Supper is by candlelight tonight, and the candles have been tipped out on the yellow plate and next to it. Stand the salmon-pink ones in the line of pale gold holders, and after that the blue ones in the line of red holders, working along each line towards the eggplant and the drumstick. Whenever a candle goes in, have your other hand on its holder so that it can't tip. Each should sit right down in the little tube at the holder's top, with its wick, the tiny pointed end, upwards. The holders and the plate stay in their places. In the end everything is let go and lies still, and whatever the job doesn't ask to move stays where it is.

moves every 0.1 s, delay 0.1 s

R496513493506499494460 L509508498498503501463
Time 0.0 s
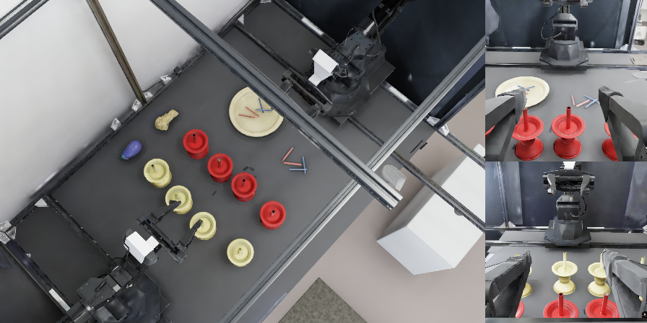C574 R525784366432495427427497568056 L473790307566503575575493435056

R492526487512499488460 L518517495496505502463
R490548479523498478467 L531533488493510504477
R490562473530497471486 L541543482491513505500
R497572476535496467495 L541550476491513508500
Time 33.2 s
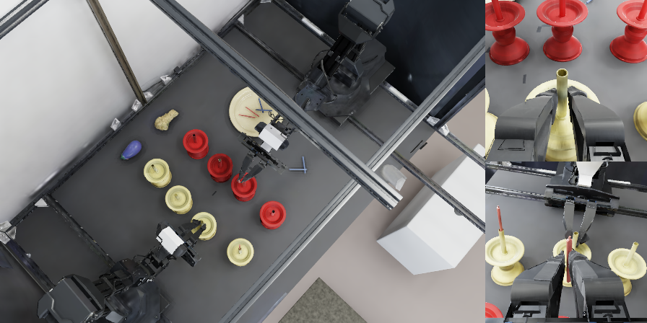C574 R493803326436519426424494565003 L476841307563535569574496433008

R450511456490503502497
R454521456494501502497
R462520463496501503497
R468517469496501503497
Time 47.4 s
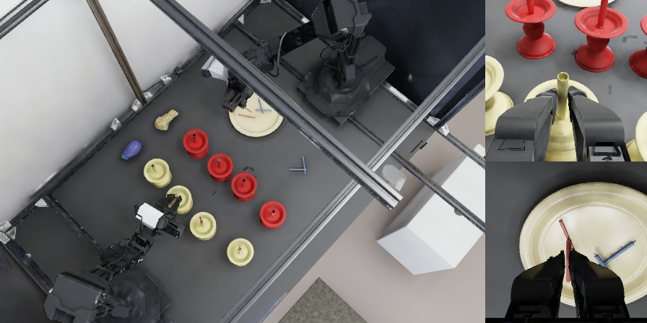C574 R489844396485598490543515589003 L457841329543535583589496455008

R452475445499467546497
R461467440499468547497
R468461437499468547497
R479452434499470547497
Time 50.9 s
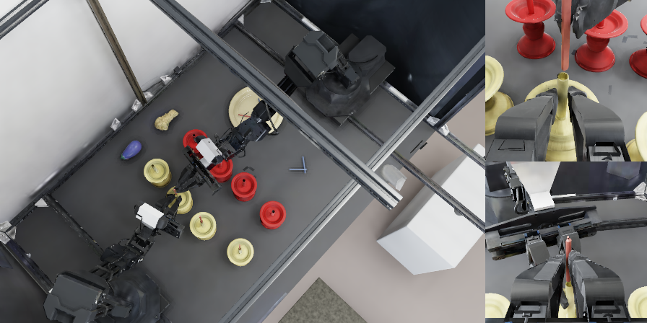C574 R453818325422513439438499579003 L457841329543535583589496455008

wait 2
R500501500
R499503501
R499503500
R500504500
R500505500
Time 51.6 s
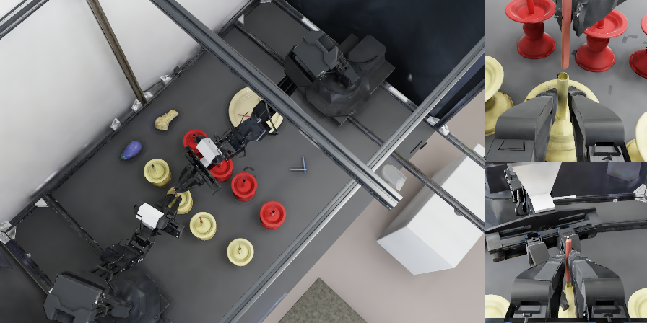C574 R453818325422512439438499579003 L457841329543535583589496455008

R500505500
R499506501
R500506500
R500506500
R500506500
R500505500
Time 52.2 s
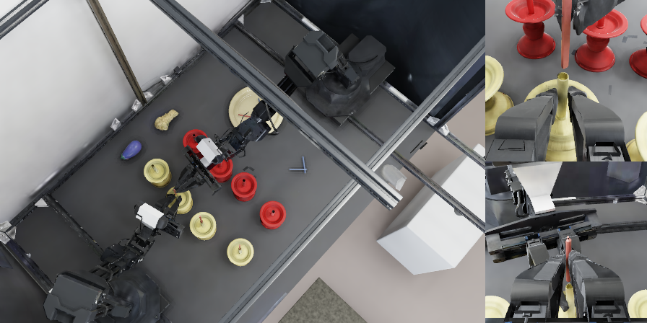C574 R453818325422512439438499578003 L457841329543535583589496455008

R500504500
R500502500
hold
hold
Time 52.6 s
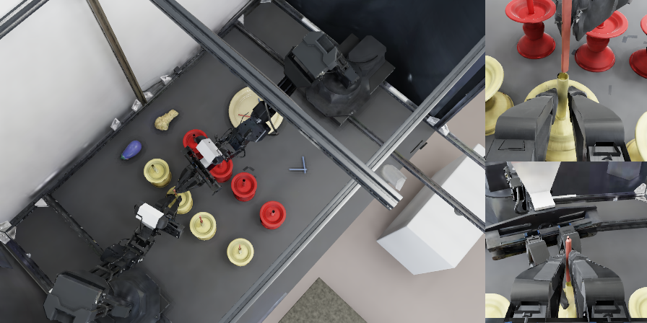C574 R453819325422512438438499578003 L457841329543535583589496455008

hold
R500501501
hold
R499502501
R499502501
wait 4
R500499501
R499499502
hold
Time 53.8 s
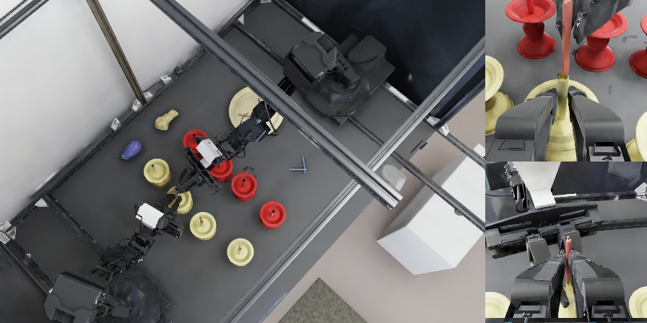C574 R454819324422512438438499578003 L457841329543535583589496455008

R499500502
R499500502
R499500502
hold
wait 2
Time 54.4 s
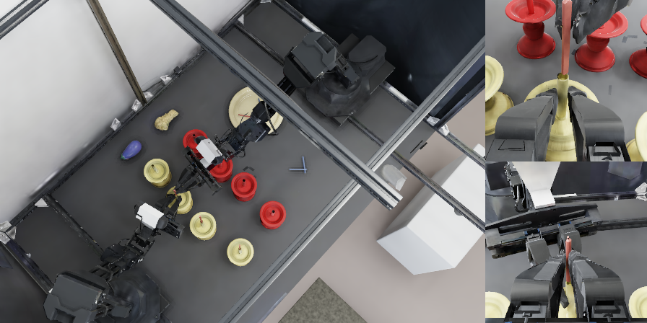C574 R453819325422512438438499578003 L457841329543535583589496455008

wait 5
R500501500
R500502500
R500504500
R500506500501500499497
R500507500
R500509500
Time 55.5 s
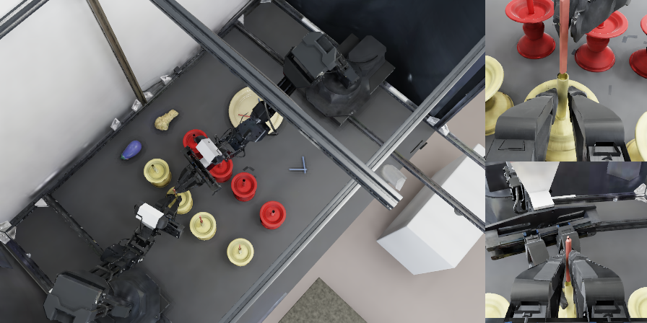C574 R453819325422512439438499578003 L457841329543535583589496455008

R500508500
R500506500
R500505500
R500505500
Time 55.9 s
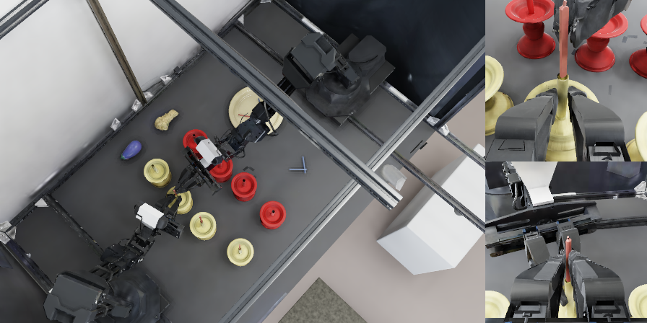C574 R453820325422512439438499578003 L457841329543535583589496455008

R500505500
R500505500
R501504500
R501502500
R501502500
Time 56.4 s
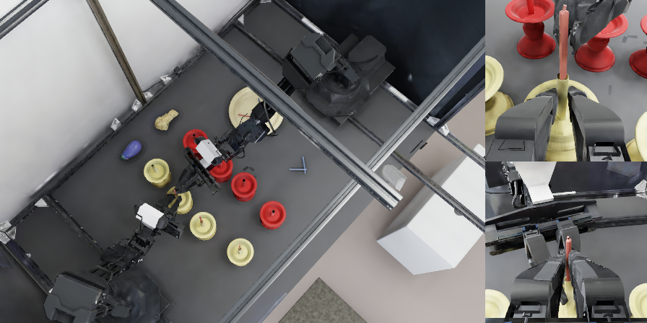C574 R453821325422513439438499579003 L457841329543535583589496455008

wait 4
R501503500
R501504500
R501505500501500499514
R501503500501500499513
R500502500501500499510
R501500499
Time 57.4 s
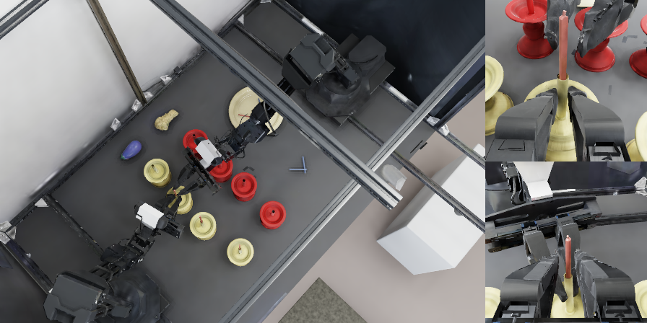C574 R453822325422514439438499579015 L457841329543535583589496455008

hold
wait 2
R509491507 L500500500500500500519
R517482514 L500500500500500500519
R532467526 L497496495500500500514
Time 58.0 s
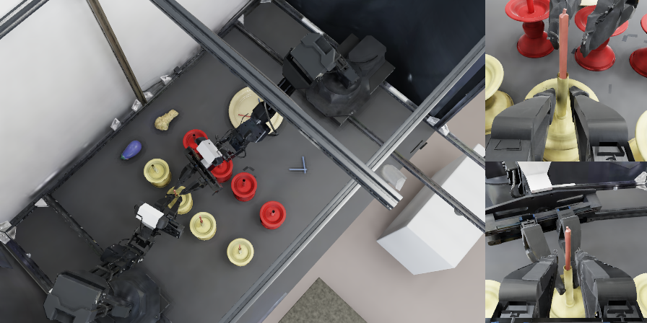C574 R456822327422516439438499579015 L457841329543536583589496455025

R544459535 L495492491
R548472544510498504500 L489486485
R546488551522497506500 L483483481
R534510550536495508494 L476485497502496500500
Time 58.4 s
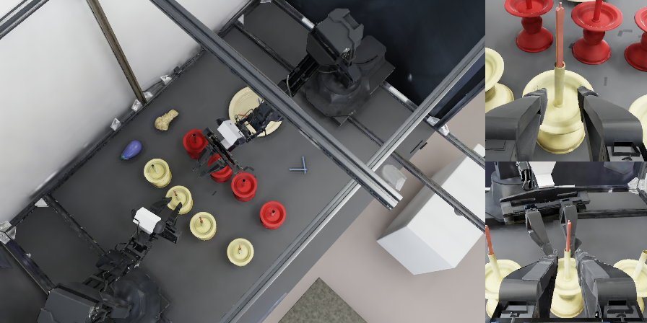C574 R473813343423522440436481574015 L453838323543536583589496455026

R522523546544493508494 L472489514502494501500
R515532541548489506500 L469493529502493501500
R513534539548487504500 L469492538503493500500
R512533539547483503500 L471494541502494500500
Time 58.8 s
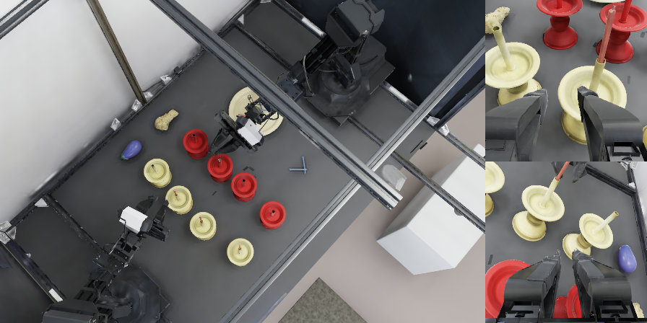C574 R480825356429549450431438537010 L442837331535537586593497463026

R512533538546481501500 L473497539502495499500
R513531540546477500500 L482498534502497500500
R515530540545475498500 L489500530502497499500
R518527540541473494500 L498499523
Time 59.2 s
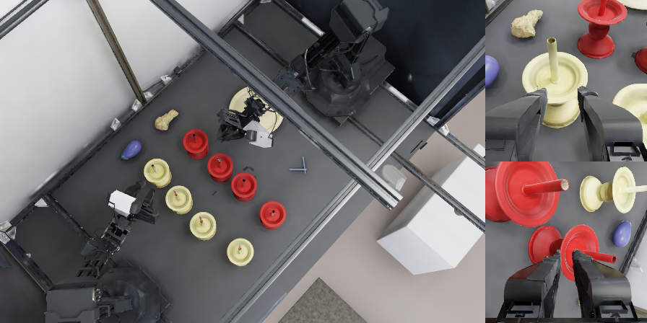C574 R484835369439571464430431481010 L436839340532538587594496467026

R520525540538473491500 L500497518503500500500
R523521540535470489500 L502495512503500500500
R525518539535467487500 L502493510503500500500
R526514539531466485500 L502493508503501500500
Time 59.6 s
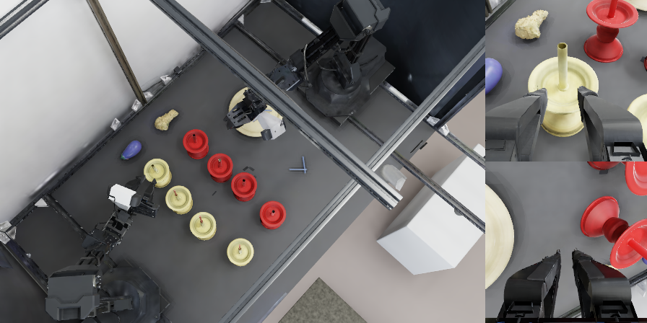C574 R493843384461590483443462427010 L436840343531538587595495468026

R528511539529464484500 L501493507503501501500
R525510534523468484500 L501493506503500500500
R522510529519472485500 L500493506
R513512517511484490500 L501495505
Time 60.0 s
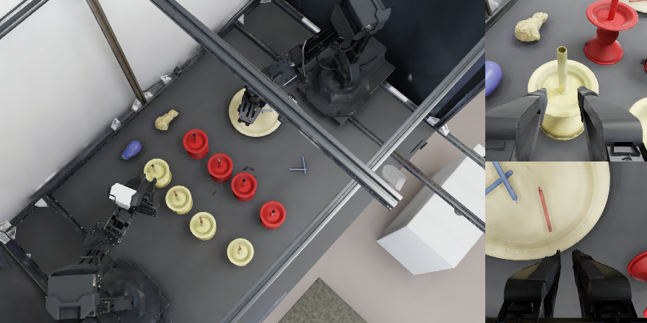C574 R502846397482598500477496403010 L436839344531537588595496468026

R506516508505494495500 L500496503
R502514503501499497500 L500498502
R503511503 L500499500
R503508503
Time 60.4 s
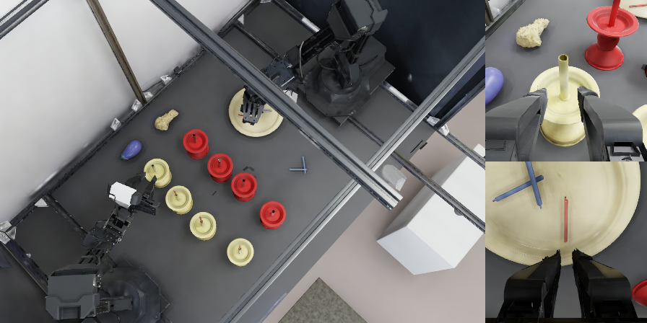C574 R502848398485599502483499402010 L436838345532536588595496468026

R503507503
R504506503
R504505503
R504505502
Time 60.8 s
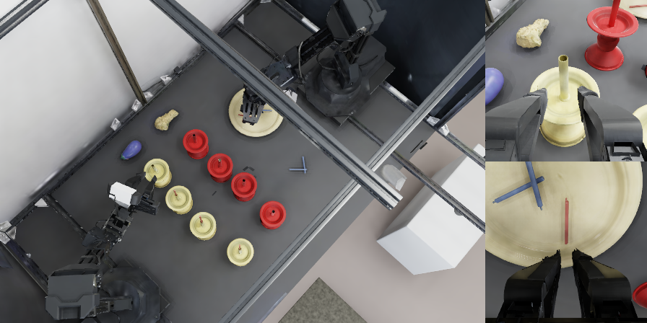C574 R502849399485599502483500402010 L436838345532536588595496468026

R503504502
R502503502
hold
hold
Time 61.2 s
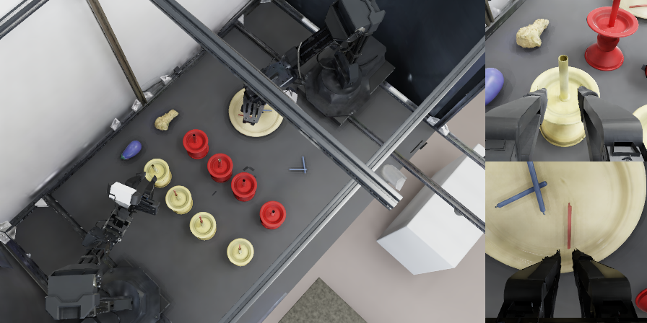C574 R503850399487599503482500402010 L436838345532536588595496468026

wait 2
R502505500 L501501503
R504510498 L502502505
R505513498 L504505507
R505514498500501501500 L505507509
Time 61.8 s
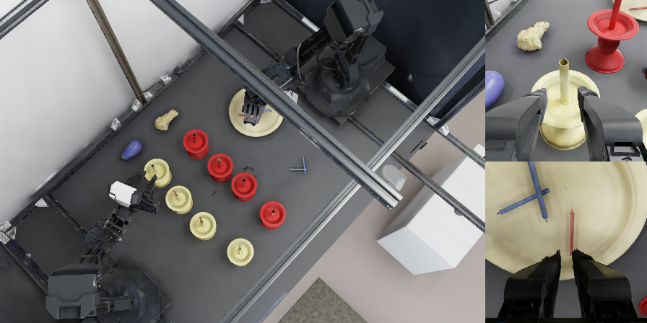C574 R504854399487599503482501402010 L437838347531535588595496468026

R504513497 L505508510
R503512497 L505507510
R501511497 L504506508
R501511497 L504505506
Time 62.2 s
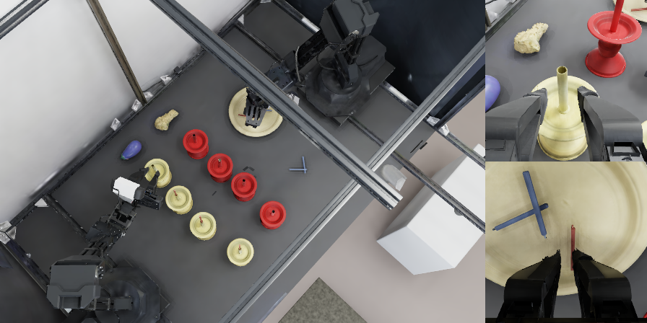C574 R505857399487599503481501402010 L438840350532535588595496468026

R500508498 L502505504
R501506498 L502504503
R500504497 L501504502
R501503497 L501503501
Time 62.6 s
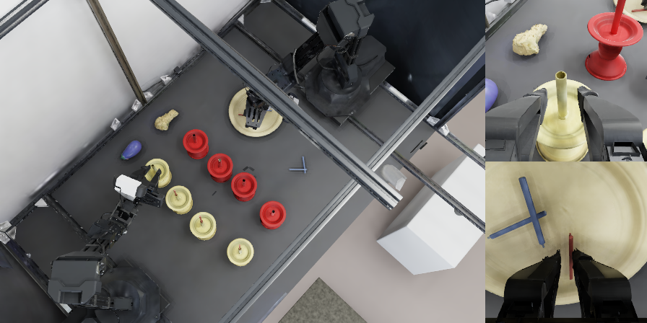C574 R505860399487599503481501402010 L439840351532535588595496468026

R501502497 L500503500
R500500498 L500502500
R500500498 L500502500
R500500498 L500502500
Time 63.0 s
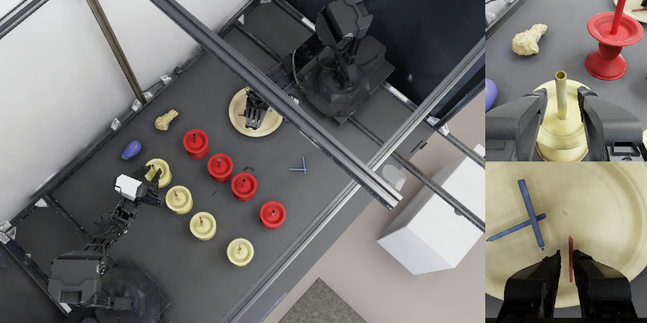C574 R505860399487599503481501402010 L439840351532535588595496468026

R501500498
R500500498
hold
hold
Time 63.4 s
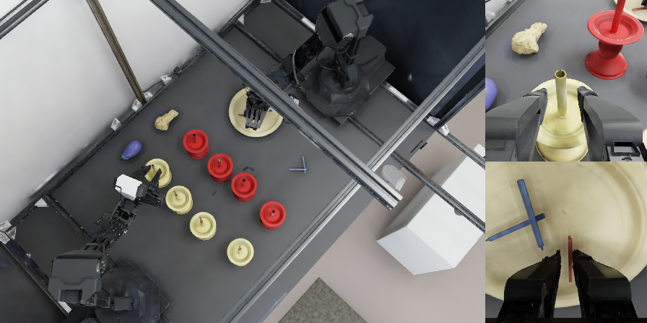C574 R505860399487599503481500402010 L439841351532536588595496468026

R501499500 L500500500500501500474
L500500500500501500474
R500499500500500500490 L500500500500500500488
R500499500500500500490 L498501500500499500492
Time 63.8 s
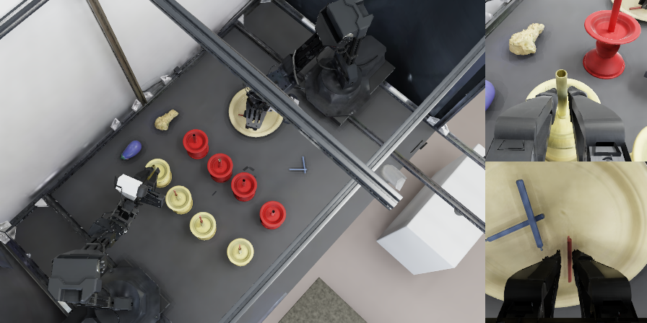C574 R505860399486599503481500402003 L440841351533535588594497466009

L499501500500499500492
L499500500500500500492
L500500499
hold
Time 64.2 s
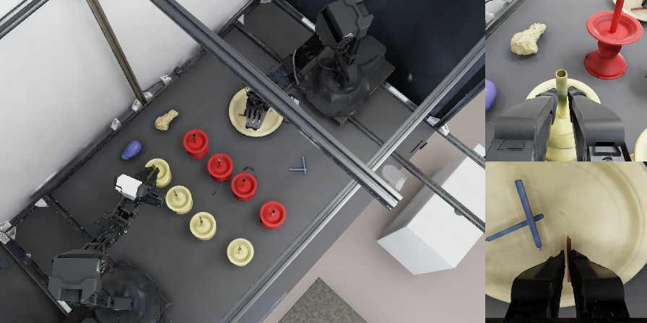C574 R505860399487599503481500402003 L439841351532535588594496467009

hold
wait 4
R498488500
R496477500
R490460495497507504497
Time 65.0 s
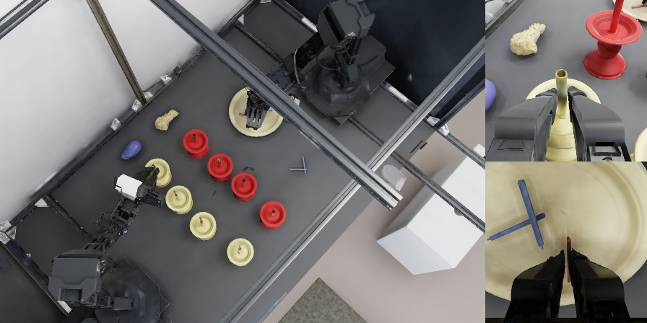C574 R506856399487599503480501402003 L439841351532535588594497467009

R482447489493514508497
R471453480484527514497
R463464473477536518497
R459473469472540518497
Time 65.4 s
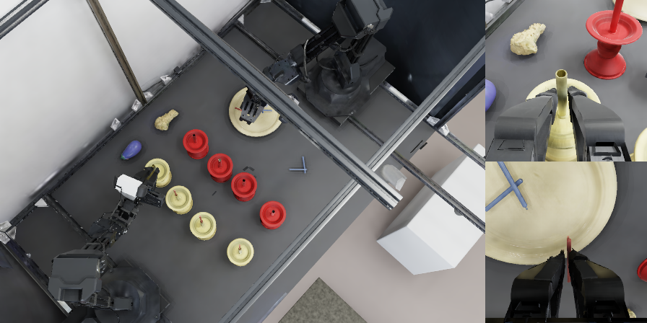C574 R500844394474596494453483413003 L439841351532535588594497467009

R458475468469539518497
R459474468465538516497
R459473469463537515497
R462472470460535512497
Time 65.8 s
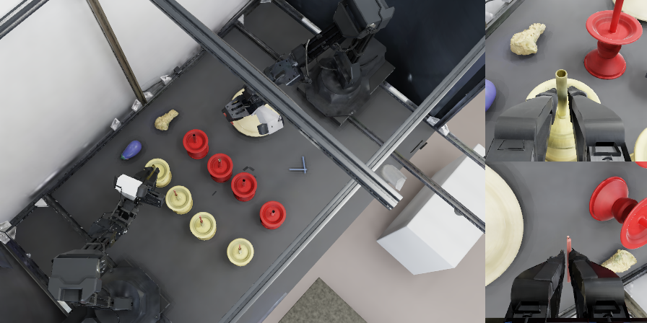C574 R487837382449583477427445461003 L439841351532535588594497467009

R464471471459532511497
R466468473456531509497
R468467473454529507497
R469464474452526505497
